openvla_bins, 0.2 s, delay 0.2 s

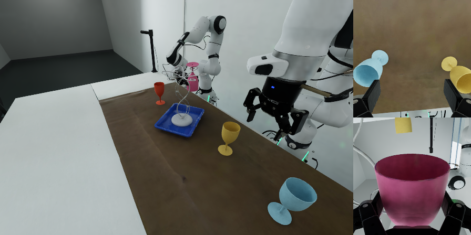R 110 -232 966, 46 47 -75, 88 -34 32, 79. L 251 36 428, 1 79 61, -45 -54 71, 88. Camera 616, -1 -81 -58

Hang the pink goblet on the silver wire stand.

127 131 127 127 129 127 114 128 128 128 128 128 128 255
